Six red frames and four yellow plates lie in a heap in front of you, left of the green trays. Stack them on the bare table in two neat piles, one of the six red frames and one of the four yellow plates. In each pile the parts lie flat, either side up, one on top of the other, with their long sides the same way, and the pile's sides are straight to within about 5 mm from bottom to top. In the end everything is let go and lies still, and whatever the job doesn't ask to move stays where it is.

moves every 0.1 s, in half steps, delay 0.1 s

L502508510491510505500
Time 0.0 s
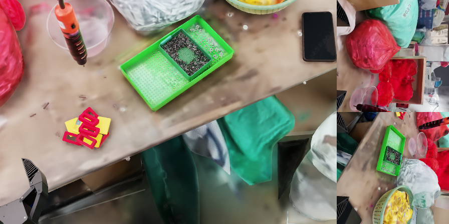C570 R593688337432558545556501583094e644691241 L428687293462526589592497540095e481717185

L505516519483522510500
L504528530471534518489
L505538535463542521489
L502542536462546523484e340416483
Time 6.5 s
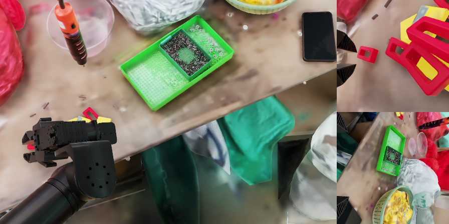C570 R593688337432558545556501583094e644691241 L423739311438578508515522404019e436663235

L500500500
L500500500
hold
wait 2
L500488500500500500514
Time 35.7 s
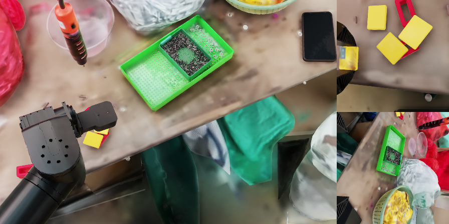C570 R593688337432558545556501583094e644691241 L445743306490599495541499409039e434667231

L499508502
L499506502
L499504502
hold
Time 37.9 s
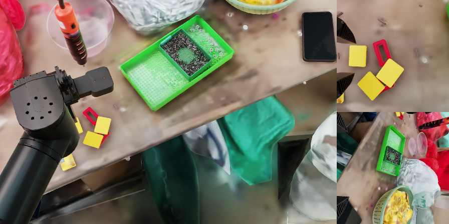C570 R593688337432558545556501583094e644691241 L447740326499600500539501408049e443664242

hold
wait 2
L501518498
L500532496499498497500
L502530494
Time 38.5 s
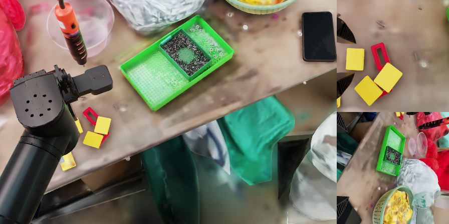C570 R593688337432558545556501583094e644691241 L447742326500600500540500408049e445665243

L503518499
L504508502501502498484
L504504502501502498484
L502500501500500500488
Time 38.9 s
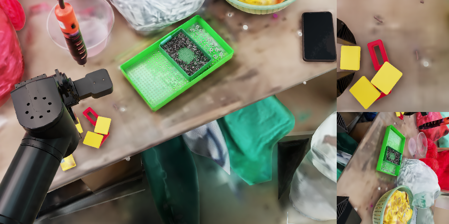C570 R593688337432558545556501583094e644691241 L447745326501600500540500408042e445666243

L501500498500500500495
L501500498500500500495
L500500500500500500495
L500488500500500500505
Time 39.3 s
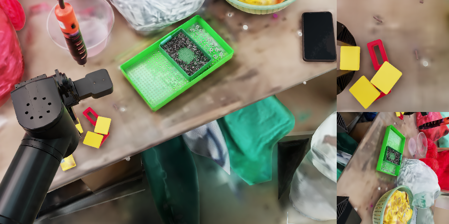C570 R593688337432558545556501583094e644691241 L447745326501600500540500408039e445666243

L499476502
L496472479
L494478454
L490482437
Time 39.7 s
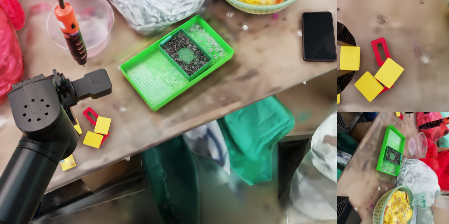C570 R593688337432558545556501583094e644691241 L447742323501600500540500408039e442665240

L495482435500500500500
L494496428
L495512426499498502500
L498512454
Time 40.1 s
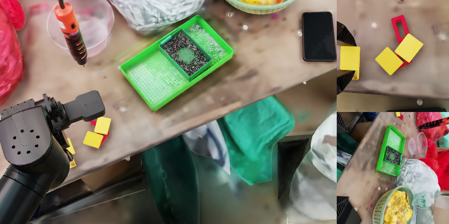C570 R593688337432558545556501583094e644691241 L444740310500600500542500409039e433665229

L504504485
hold
hold
hold
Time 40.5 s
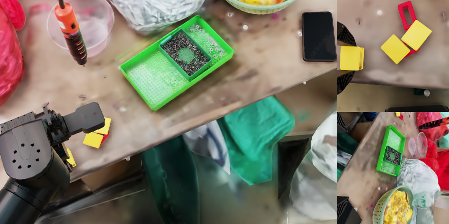C570 R593688337432558545556501583094e644691241 L445741306500600500542500409039e430666225

L500506500
L498512499
L499512497
L501510498
L500506500
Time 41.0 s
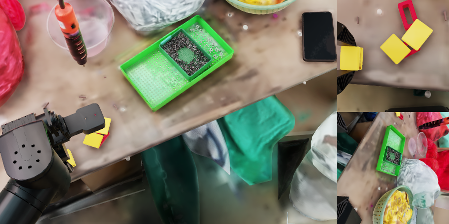C570 R593688337432558545556501583094e644691241 L444742306500600500542500409039e431667225

L500506500
hold
hold
hold
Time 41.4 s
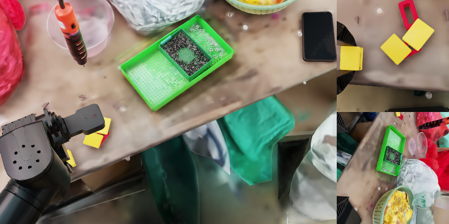C570 R593688337432558545556501583094e644691241 L444743305500600500542500409039e431667225

hold
L501502498500502500514
L500502500500500500511
L500500500500500500508
hold
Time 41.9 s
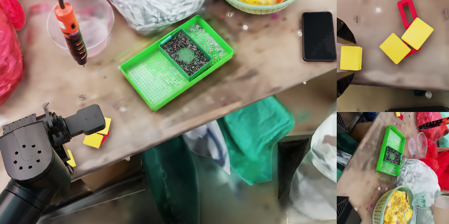C570 R593688337432558545556501583094e644691241 L444743305500600500542500409048e431667225

hold
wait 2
L500490500
L500480500
L521472518499512508500
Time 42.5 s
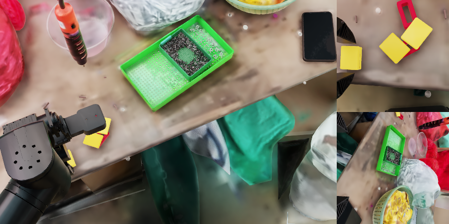C570 R593688337432558545556501583094e644691241 L445742305500600500541500409049e431666226

L542472538497524516500
L569474558495542526500
L571478563494552534500
L574486565495554537500
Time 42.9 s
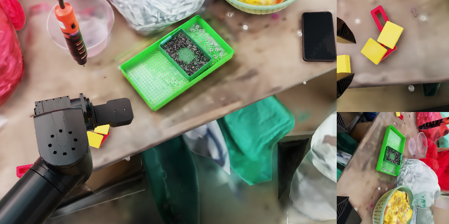C570 R593688337432558545556501583094e644691241 L454737314486599499520502402049e437662236

L567492562495552537500
L549500547494542530500
L533506536496532524500
L510506517499516513500
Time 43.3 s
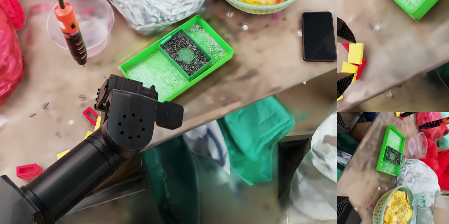C570 R593688337432558545556501583094e644691241 L468737325464593505485500401049e450658249

L502502505
L495498502
hold
hold
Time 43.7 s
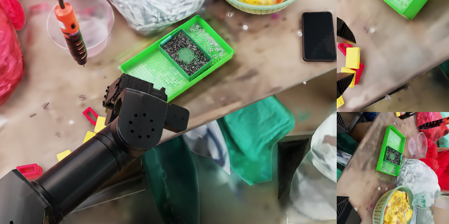C570 R593688337432558545556501583094e644691241 L469737327461592506481499402049e452657251

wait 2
L494512499498500499495
L487524499499500497495
L490526498
L493520497
L498510499500500500488
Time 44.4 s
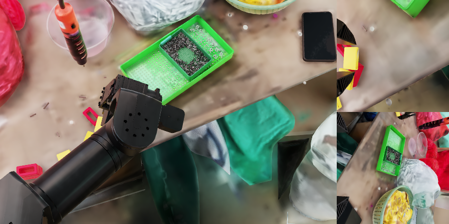C570 R593688337432558545556501583094e644691241 L466740327462592506481499402045e452659251

L499506497500500500488
L501504498500500500491
L502504496498500499495
L502504496498500499495
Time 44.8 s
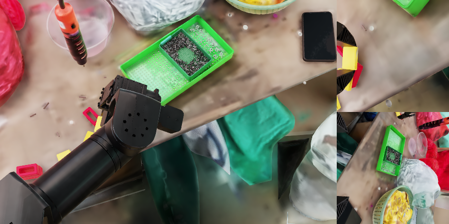C570 R593688337432558545556501583094e644691241 L466741327462592506481499402038e452659251

L502504496500500500495
L501490498500500500505
L501478498
L480472481500486500500
L460472466500474500500
